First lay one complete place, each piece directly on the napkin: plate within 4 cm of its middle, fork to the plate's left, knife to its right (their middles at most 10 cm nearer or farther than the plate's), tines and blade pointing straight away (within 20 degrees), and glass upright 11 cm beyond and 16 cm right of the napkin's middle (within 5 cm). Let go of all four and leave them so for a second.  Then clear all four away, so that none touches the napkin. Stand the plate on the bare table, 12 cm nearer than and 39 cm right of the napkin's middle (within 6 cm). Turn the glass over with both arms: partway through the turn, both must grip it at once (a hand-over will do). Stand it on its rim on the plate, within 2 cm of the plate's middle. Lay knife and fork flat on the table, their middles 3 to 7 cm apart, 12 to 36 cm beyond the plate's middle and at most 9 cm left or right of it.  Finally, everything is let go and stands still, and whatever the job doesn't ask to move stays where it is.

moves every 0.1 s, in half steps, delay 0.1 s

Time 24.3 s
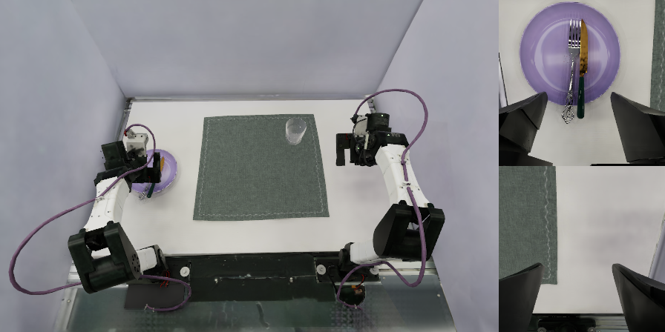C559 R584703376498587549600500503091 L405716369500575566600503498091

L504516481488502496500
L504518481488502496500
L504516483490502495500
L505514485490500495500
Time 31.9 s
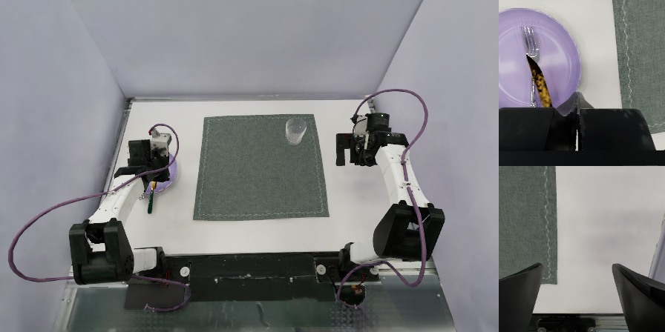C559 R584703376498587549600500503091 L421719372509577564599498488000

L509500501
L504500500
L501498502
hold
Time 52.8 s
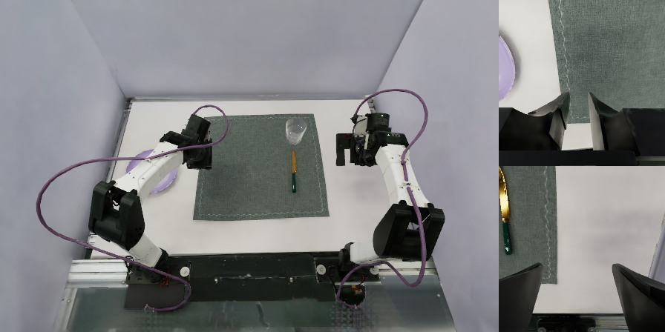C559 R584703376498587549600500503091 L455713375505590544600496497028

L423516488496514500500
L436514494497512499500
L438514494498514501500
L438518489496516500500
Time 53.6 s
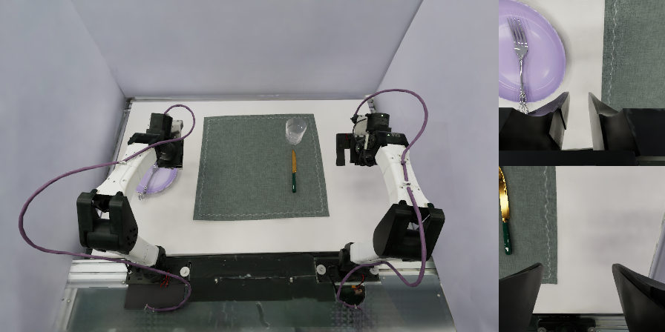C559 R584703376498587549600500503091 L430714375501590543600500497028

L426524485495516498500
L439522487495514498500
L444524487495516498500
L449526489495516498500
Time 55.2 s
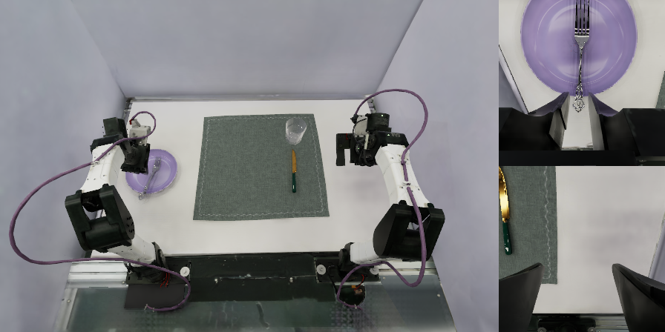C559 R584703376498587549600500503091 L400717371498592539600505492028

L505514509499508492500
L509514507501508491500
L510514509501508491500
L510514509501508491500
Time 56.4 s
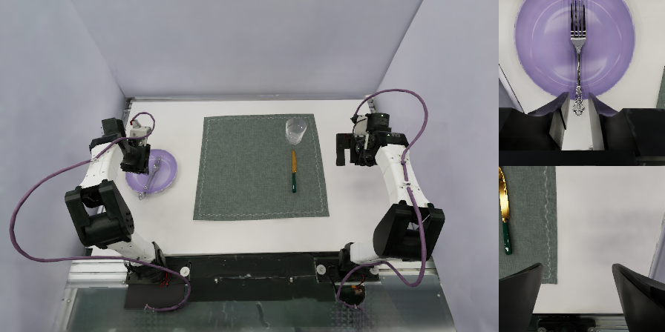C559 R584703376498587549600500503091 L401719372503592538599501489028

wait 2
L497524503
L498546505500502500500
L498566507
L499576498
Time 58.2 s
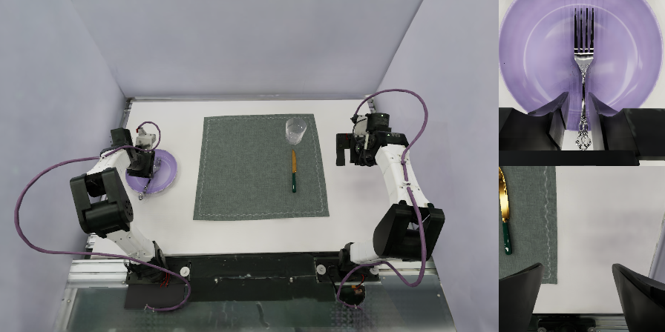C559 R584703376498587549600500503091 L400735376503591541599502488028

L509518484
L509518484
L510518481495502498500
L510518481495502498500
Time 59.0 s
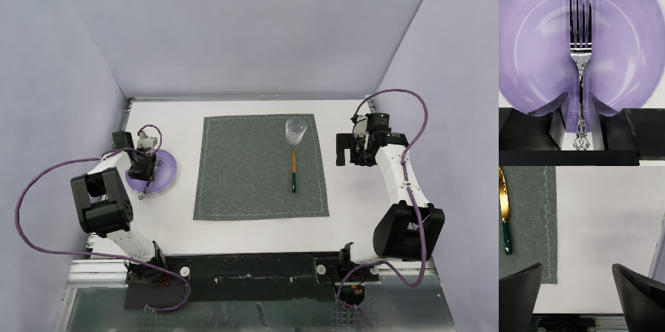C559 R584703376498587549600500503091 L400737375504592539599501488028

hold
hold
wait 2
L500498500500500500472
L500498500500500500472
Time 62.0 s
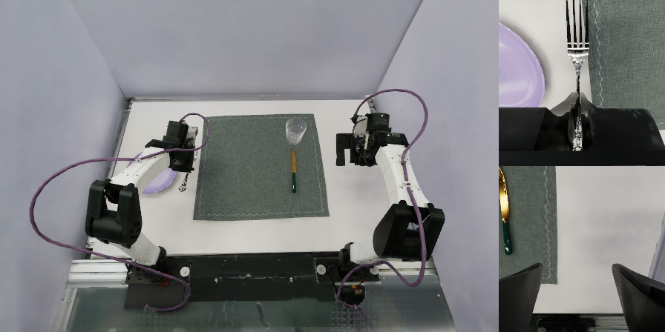C559 R584703376498587549600500503091 L442723378503589545600501491005

L559498525511480502496
L561496531513478501496
L562486539520476501496
L577480546522476500496
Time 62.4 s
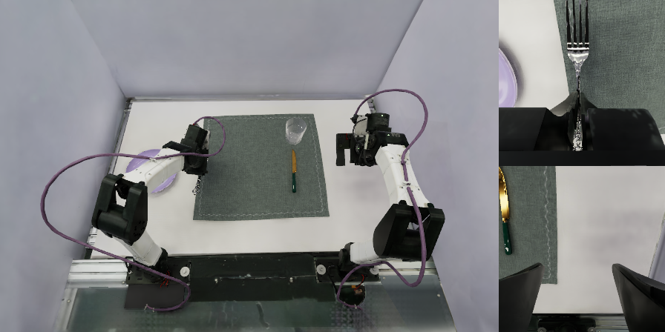C559 R584703376498587549600500503091 L453727377500589545600502494005

L567480541522480500496
L562494541519480499496
L551506539520478501496
L551512539518480502496
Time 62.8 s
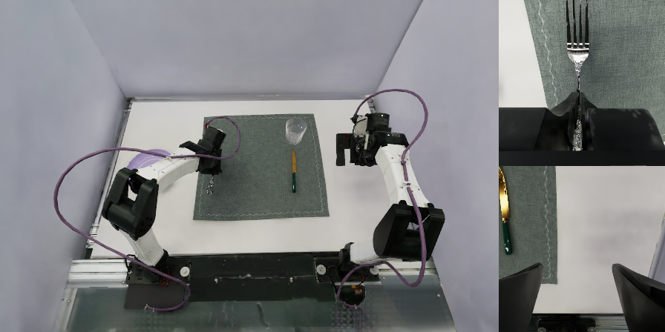C559 R584703376498587549600500503091 L464729379499588548600503497005

L541518536517484500496
L526514535517484500496
L514510537518484497496
L506506534517486500496
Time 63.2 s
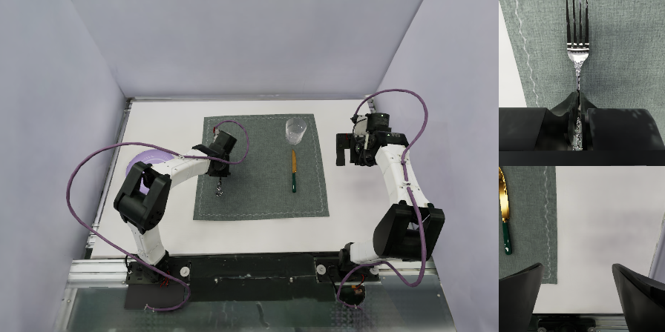C559 R584703376498587549600500503091 L469734380498587549600503500005

L505510526515488501496
L501514519511490502496
L497516514510490503496
L496518512508490503496
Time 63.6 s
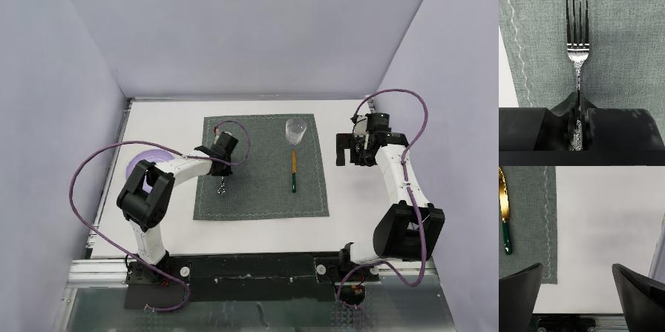C559 R584703376498587549600500503091 L471736382498586551600502501005

L496518512508490503496
L496516512510490503496
L496510512510492503496
L496504512510492503496
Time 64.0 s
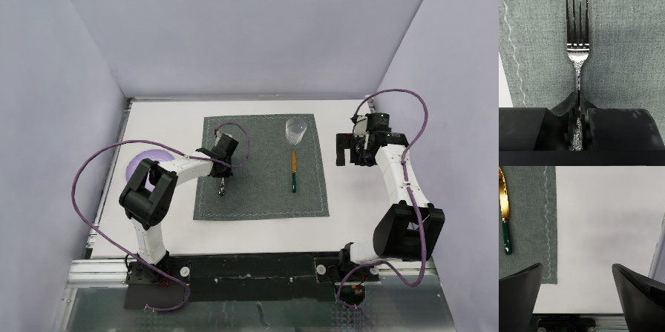C559 R584703376498587549600500503091 L471739382498586551600502501005

L497498514510492503496
L494498513508492503496
L493498511508492503496
L495500508506492504496
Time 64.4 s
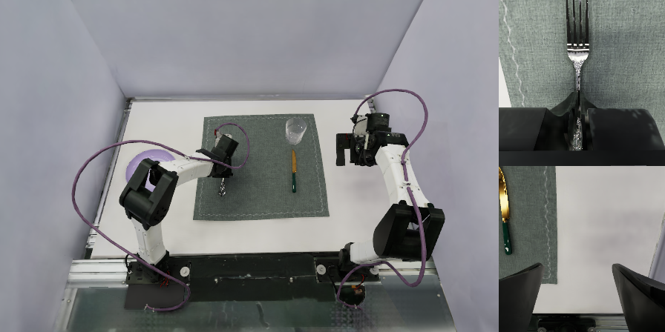C559 R584703376498587549600500503091 L471739383498585553600502502005

L496500506503494503496
L497500503
hold
hold
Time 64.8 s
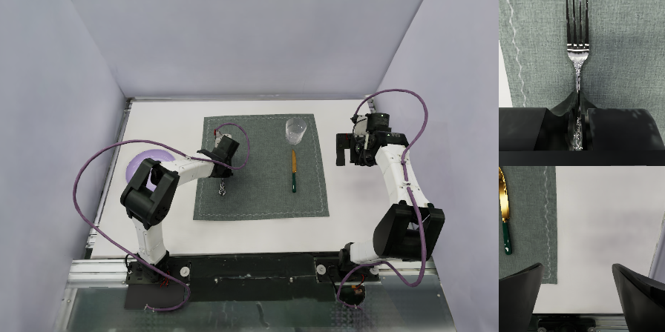C559 R584703376498587549600500503091 L470739383495584554600503505005

hold
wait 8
L502498499500500500522
L502498499500500500522
L500498500500500500519
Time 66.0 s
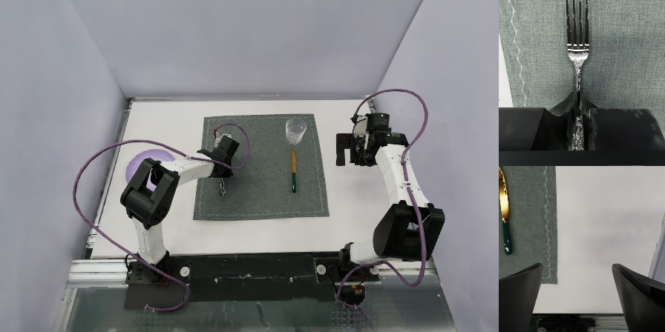C559 R584703376498587549600500503091 L470739383495584554600503505024

L500498500
hold
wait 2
L500474500
L500448500
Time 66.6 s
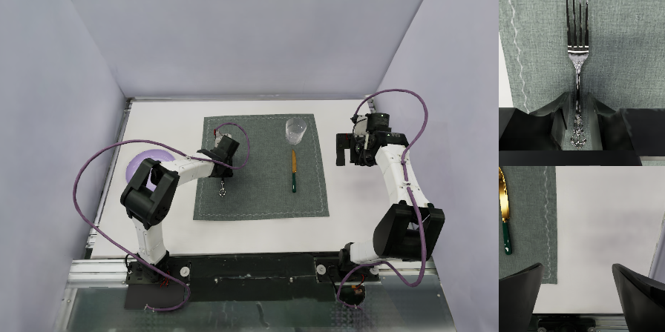C559 R584703376498587549600500503091 L470739383495584554600503505026

L500420500
L497400497502502499500
L468398484495510510500
L440406471488516519500
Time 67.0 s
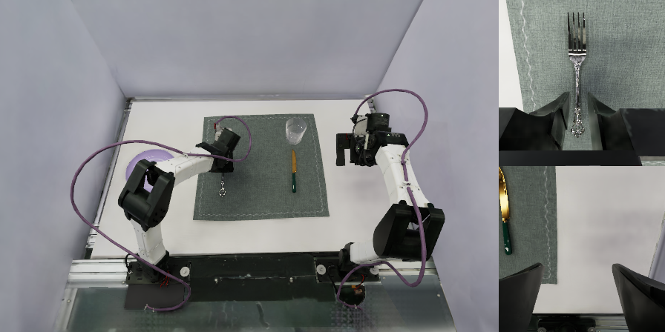C559 R584703376498587549600500503091 L471728385495584554600503504026

L416432459480524531500
L399456453474530538500
L415476457476526533500
L417482456476530533500
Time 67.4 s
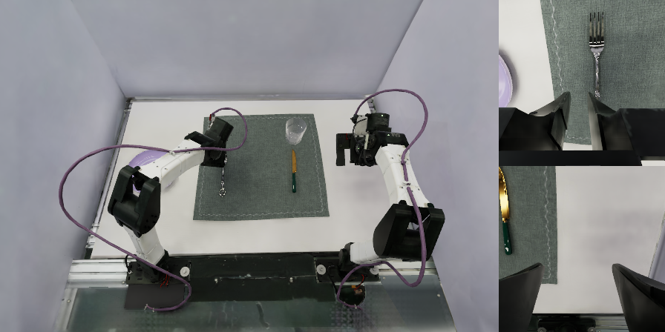C559 R584703376498587549600500503091 L460720381488587547598517495026

L416480459478532532500
L430478469484528525500
L422480468483528528500
L416486463480530531500
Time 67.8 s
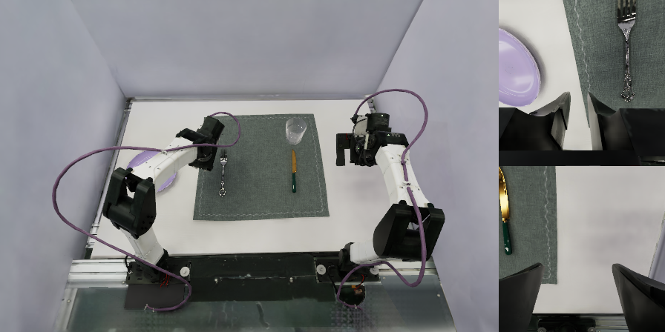C559 R584703376498587549600500503091 L451718377483589541595527482026

L426494468481526529500
L415500462480528531500
L411506457479528534500
L420508458479526529500
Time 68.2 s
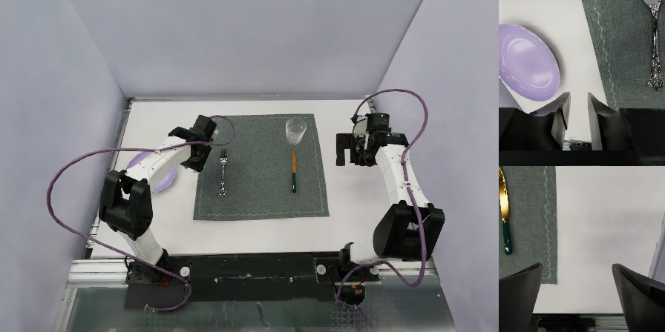C559 R584703376498587549600500503091 L441717374477590536588536468026

L422506463481524529500
L430506469483522528500
L434508467484522525500
L441506469485518523500
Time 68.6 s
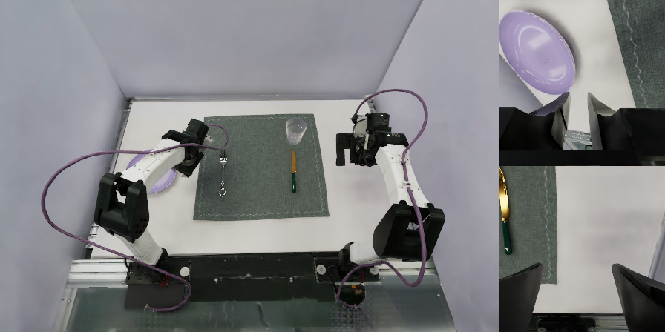C559 R584703376498587549600500503091 L432718371470590532580542458026

L451504473488516519500
L457502478489514517500
L462504478490512514500
L462504478492510514500
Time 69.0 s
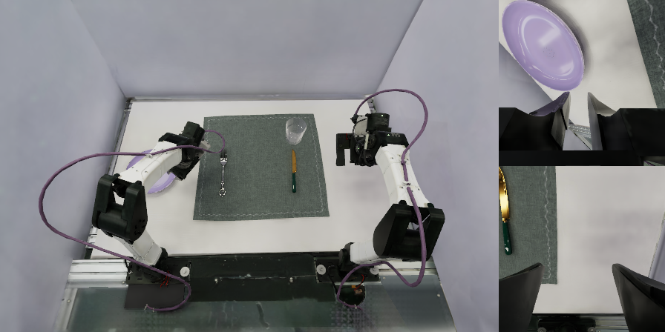C559 R584703376498587549600500503091 L428719369466589530575545451026

L464504479492508514500
L465502481493508511500
L468502482493508511500
L472504483495506508500
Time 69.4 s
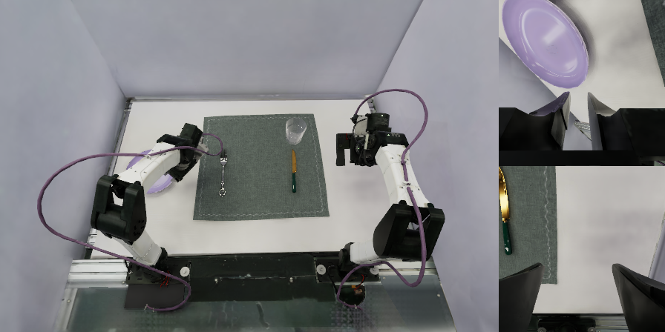C559 R584703376498587549600500503091 L424719367464589528571546447026

L478502487497506508500
L483502489498504505500
L485502489
L485502489
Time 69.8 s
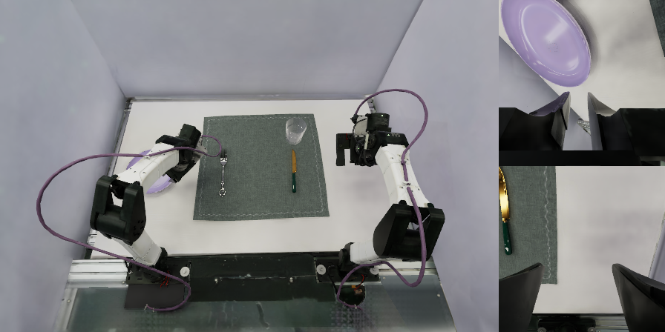C559 R584703376498587549600500503091 L423719367463589528570546446026

L485502489
L488500492
L492498497
hold
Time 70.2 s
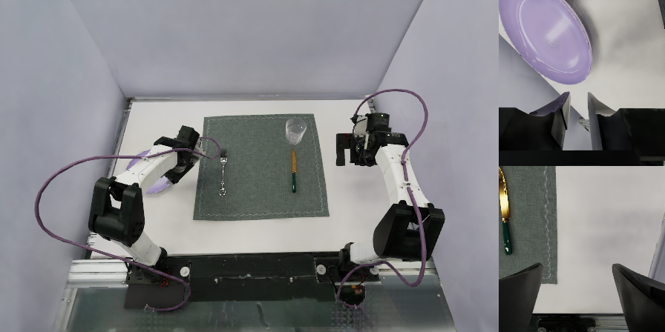C559 R584703376498587549600500503091 L422719366462588528569547445026

hold
hold
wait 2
L499522503
L497542503
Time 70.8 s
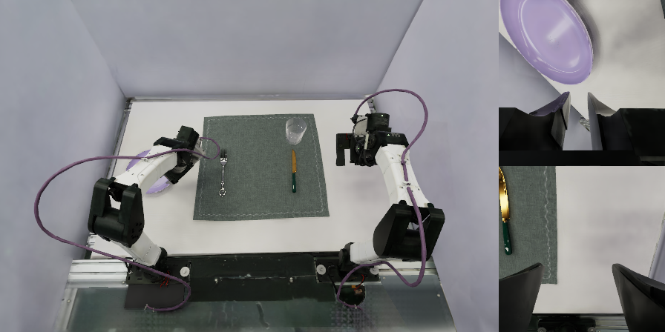C559 R584703376498587549600500503091 L421720366462588528569548445026

L495562504
L495568508
L499556513
L498552518
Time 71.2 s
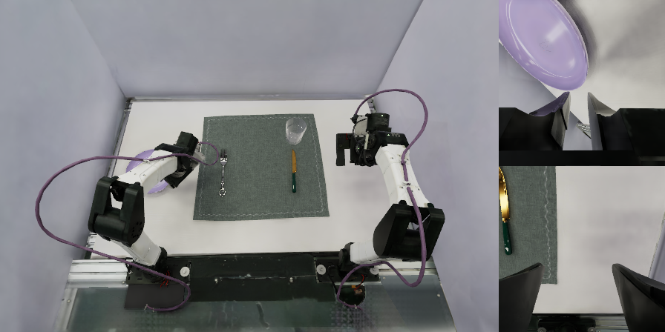C559 R584703376498587549600500503091 L420727365461588528569548445026

L498548518
L497544514
L495542510
L495538510
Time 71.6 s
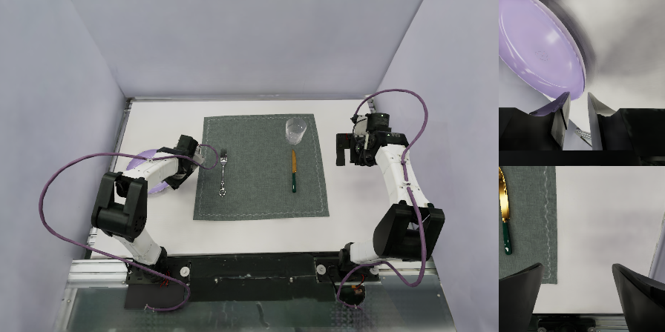C559 R584703376498587549600500503091 L419732366461588529569548446026

L497536510
L498532507
L498532505
L498532505
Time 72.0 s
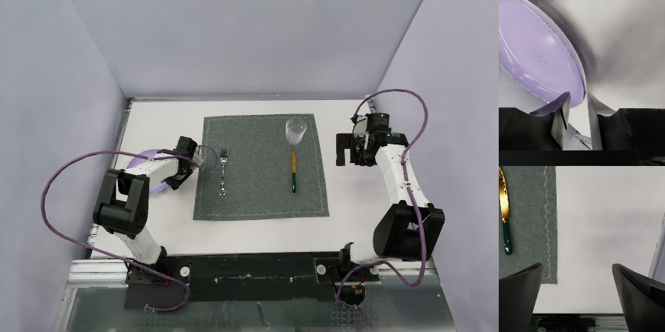C559 R584703376498587549600500503091 L418735368461587530569549446026

L495534504
L499530503
L501524502
L504520500
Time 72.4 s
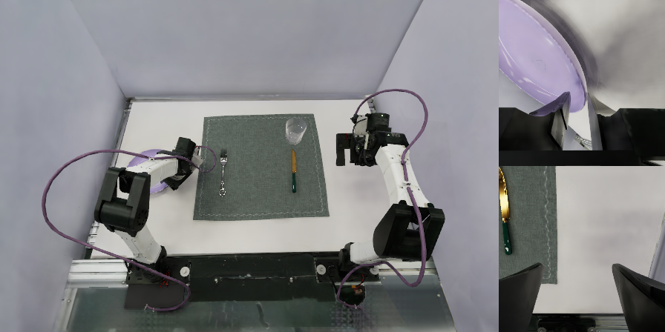C559 R584703376498587549600500503091 L417737369461587530569549447026

L504518499
L503518497
L503518497
L503518497
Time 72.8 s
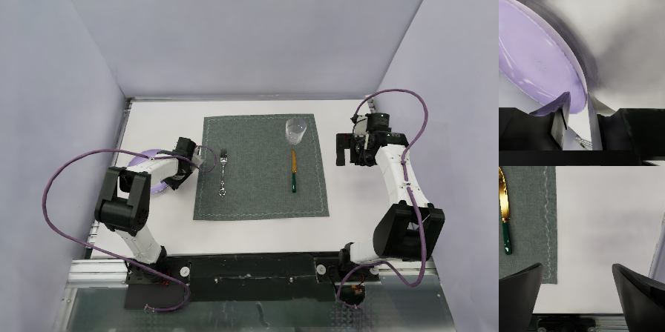C559 R584703376498587549600500503091 L417737369461587529569549446026

L503512497
L504506499
L504502500
L504500500
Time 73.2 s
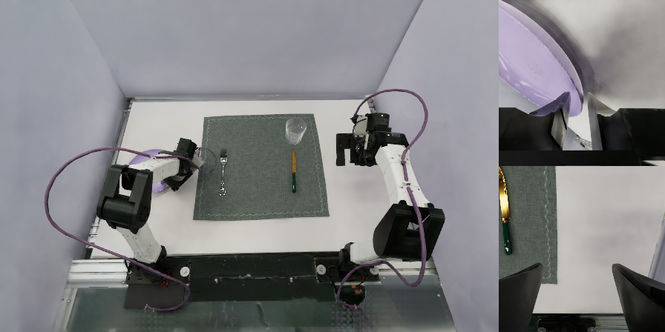C559 R584703376498587549600500503091 L417739368461588528569548445026

hold
hold
hold
hold
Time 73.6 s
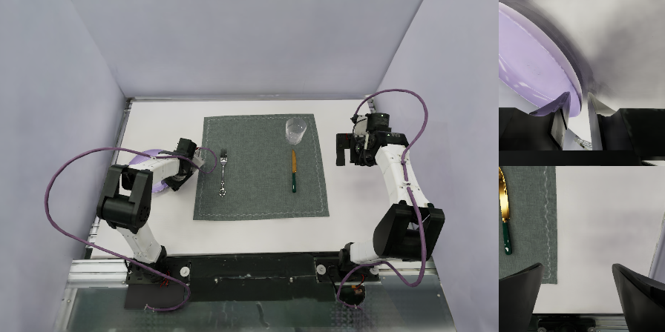C559 R584703376498587549600500503091 L418739368462588528569547445026

L500498500500500500474
L500498500500500500474
L500498500500500500484
hold
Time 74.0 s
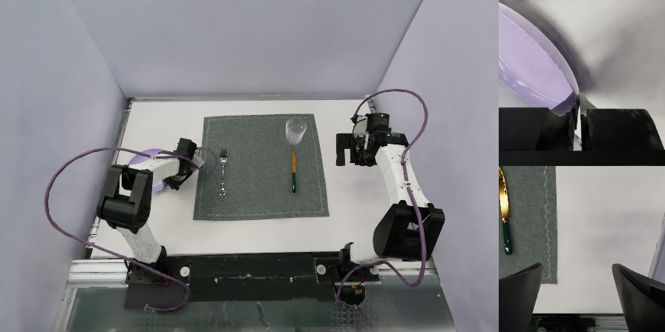C559 R584703376498587549600500503091 L417739368462588528569547445004

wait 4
L502474499
L504448500
L520418501500504500497
L534394506503508501497
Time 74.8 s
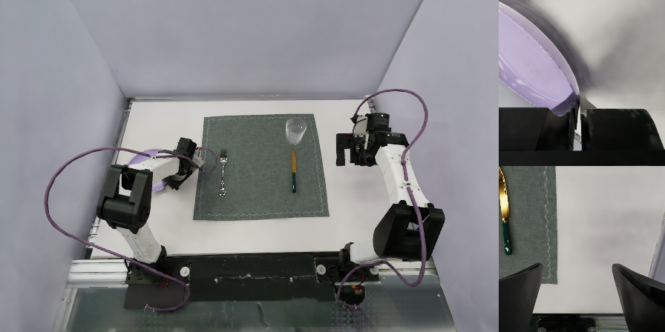C559 R584703376498587549600500503091 L418737368462589525569546444004

L561406509506516500497
L582432508506522500497
L591460502503524501497
L592474501501522502497
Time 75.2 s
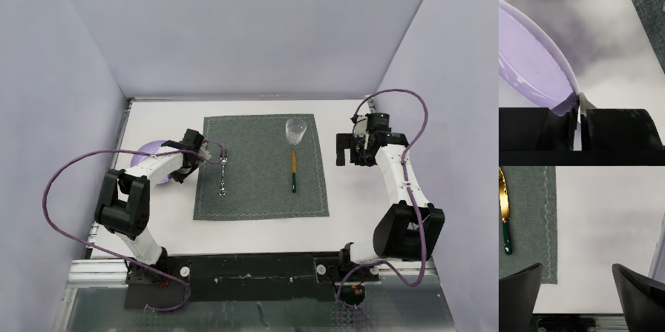C559 R584703376498587549600500503091 L428727369466589531562546436004

L593478510504522500497
L595484513504522500497
L566492509503514503497
L566490511503514503497
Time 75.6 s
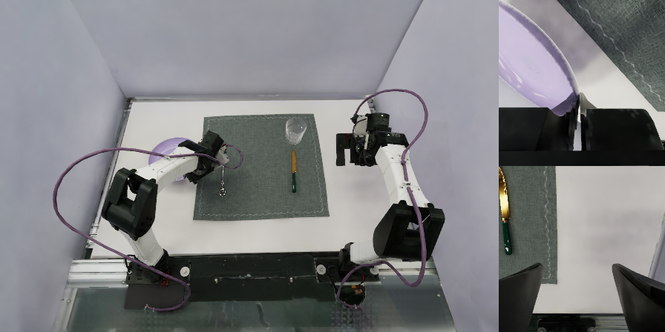C559 R584703376498587549600500503091 L442725370471589535552546428004

L573490513504514500497
L589488515506520500497
L573488513506516500497
L573488511506516500497
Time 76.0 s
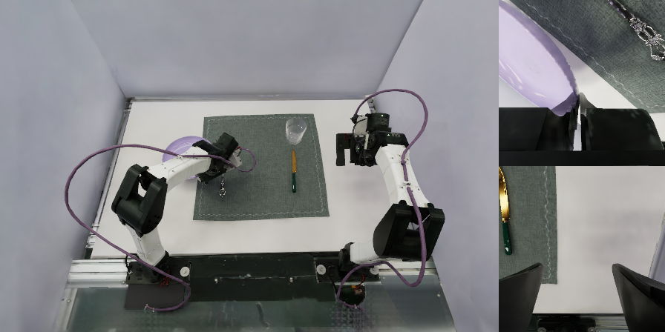C559 R584703376498587549600500503091 L454725371474589538544546423004

L573488513504516500497
L591488515504522500497
L574488510504518500497
L574490508504520500497
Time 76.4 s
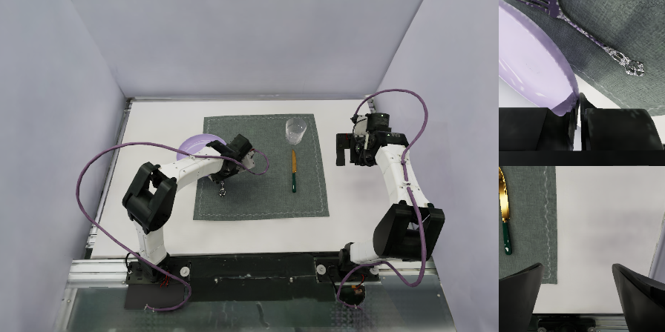C559 R584703376498587549600500503091 L465725372479589541537546419004

L574488510503522503497
L591488515505526502497
L575490512505522502497
L576490508503524503497
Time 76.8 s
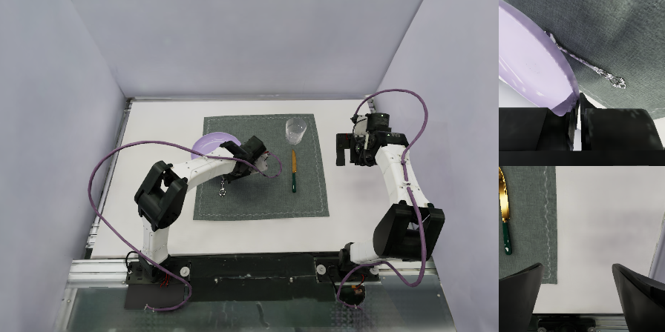C559 R584703376498587549600500503091 L476725374483589543529546416004

L576488510503524501497
L594486516504528500497
L574488510504522500497
L577492505503524501497
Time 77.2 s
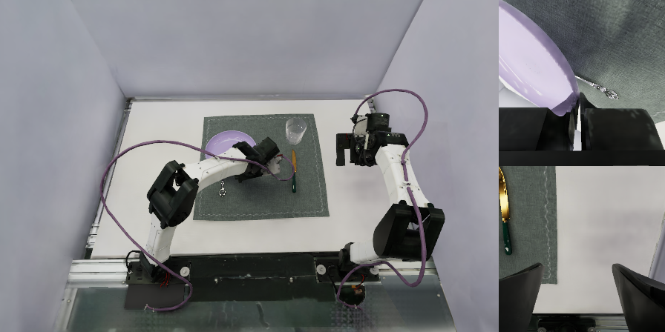C559 R584703376498587549600500503091 L488725375488589545519546414004

L579494506503524501497
L592494512503528501497
L589512509503526501497
L574526502503524501497
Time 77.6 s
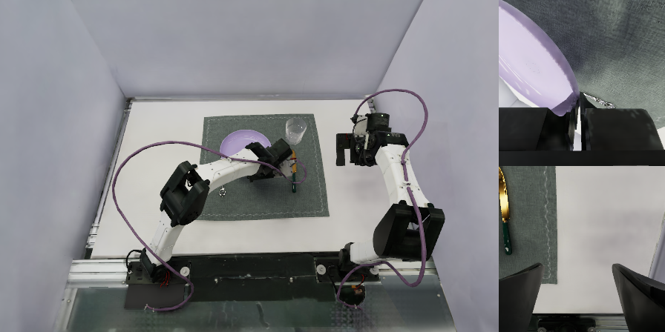C559 R584703376498587549600500503091 L499726376493589546510546412004

L549530501503518503497
L536528506504512500497
L532524511507508497497
L530522512509504495497
